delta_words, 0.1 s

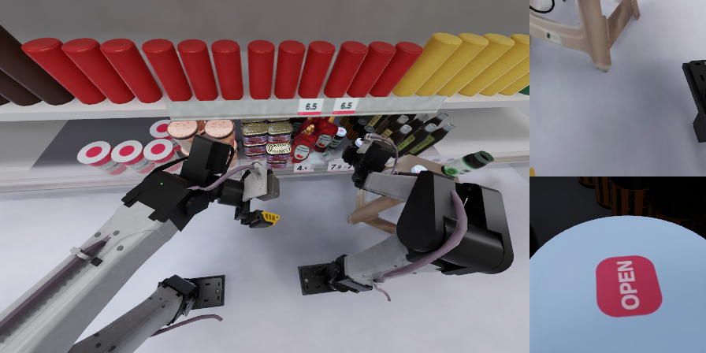R 414 494 410, 31 42 85, 94 -1 -34, 44. L 37 350 125, 90 43 -2, -1 -2 -100, 70. Camera 572, 3 87 48, 100 -4 0

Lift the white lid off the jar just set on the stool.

R left 24 up 30 near 35 tipaway 3 tipright 1 close 11 L tipaway 0 close 1
